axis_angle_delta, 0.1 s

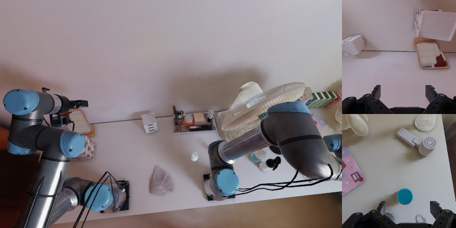R 88 -953 138, 0 -22 -98, -100 0 0, 87. L 377 366 437, 49 0 -87, -2 100 -1, 88. Camera -83 -45 1099, 49 -3 -87, -10 -99 -2

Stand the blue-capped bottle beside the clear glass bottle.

right position: 0.2 -1.0 -5.2; rotation: 1.00 0.05 0.04 0.4; gripper: 6.4
